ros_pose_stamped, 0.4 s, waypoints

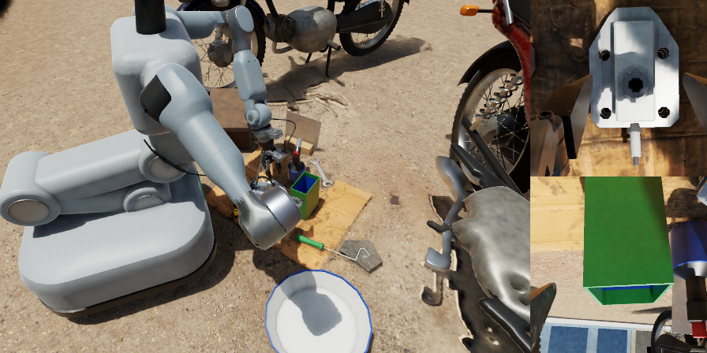R 367 -130 169, 67 42 -62, -58 81 -9, 98. L 368 53 110, 15 -27 -95, -87 -49 0, 57. Camera -20 -871 1109, 24 66 -71, 94 -35 0
right_pose: {position: {x: 0.3673, y: -0.1303, z: 0.1694}, orientation: {x: -0.295, y: 0.849, z: 0.097, w: 0.427}}
right_gripper: {position: 0.0978}
left_pose: {position: {x: 0.3675, y: 0.0530, z: 0.1099}, orientation: {x: 0.853, y: -0.498, z: 0.132, w: 0.079}}
left_gripper: {position: 0.0570}

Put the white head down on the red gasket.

right_pose: {position: {x: 0.3960, y: -0.1160, z: 0.1479}, orientation: {x: -0.292, y: 0.849, z: 0.090, w: 0.431}}
right_gripper: {position: 0.0980}
left_pose: {position: {x: 0.3673, y: 0.0511, z: 0.0477}, orientation: {x: 0.855, y: -0.497, z: 0.128, w: 0.079}}
left_gripper: {position: 0.0582}
